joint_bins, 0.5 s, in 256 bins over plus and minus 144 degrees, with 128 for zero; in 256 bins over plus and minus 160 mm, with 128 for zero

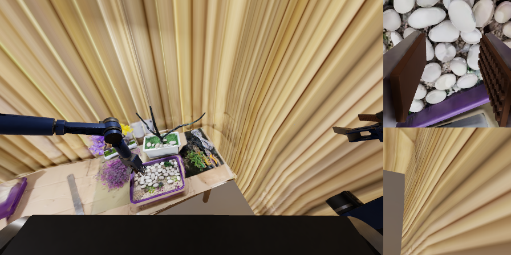R joints -89 88 154 -108 121 -36, 333 -509 555, 80 0 -60, 28 -88 38, 75. L joints 24 42 -95 101 -56 -46, 373 295 126, 4 -4 -100, 27 96 -2, 33. Torso joints 196. Base. Camera 21 -2 844, 71 0 -70, 0 -100 0

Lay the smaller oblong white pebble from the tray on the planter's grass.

128 128 128 128 128 128 255 135 136 131 136 128 116 116 128 128 128 128
